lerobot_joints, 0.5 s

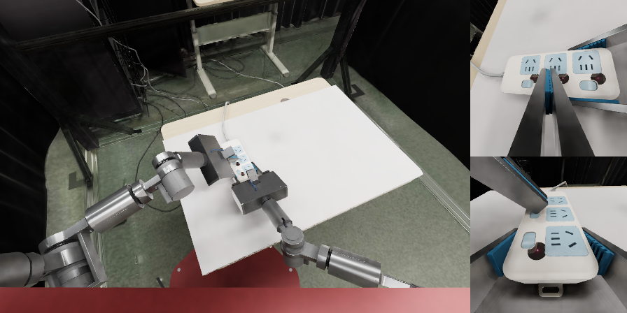R joints 111 -94 18 59 -54 -38 -89, 429 -28 16, 83 36 -43, 39 -92 -1, 69. L joints -105 -98 145 -83 0 54 9, 458 4 45, 47 -51 -72, -86 -46 -23, 0. Torso joints 48. Base. Camera 62 0 687, 53 0 -85, 0 -100 0
{"right_j1.pos": 111.1, "right_j2.pos": -93.7, "right_j3.pos": 17.5, "right_j4.pos": 58.6, "right_j5.pos": -53.6, "right_j6.pos": -37.9, "right_j7.pos": -89.2, "right_grip.pos": 93, "left_j1.pos": -104.8, "left_j2.pos": -97.8, "left_j3.pos": 145.4, "left_j4.pos": -82.9, "left_j5.pos": -0.3, "left_j6.pos": 54.3, "left_j7.pos": 8.6, "left_grip.pos": 0, "t1.pos": 48.4, "forward.pos": 0.0, "left.pos": 0.0, "turn_left.pos": 0.0}

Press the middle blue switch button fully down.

{"right_j1.pos": 111.1, "right_j2.pos": -93.7, "right_j3.pos": 17.5, "right_j4.pos": 58.6, "right_j5.pos": -53.4, "right_j6.pos": -38.0, "right_j7.pos": -89.7, "right_grip.pos": 76, "left_j1.pos": -105.8, "left_j2.pos": -98.2, "left_j3.pos": 145.5, "left_j4.pos": -83.2, "left_j5.pos": -0.9, "left_j6.pos": 57.3, "left_j7.pos": 8.6, "left_grip.pos": 0, "t1.pos": 48.4, "forward.pos": 0.0, "left.pos": 0.0, "turn_left.pos": 0.0}
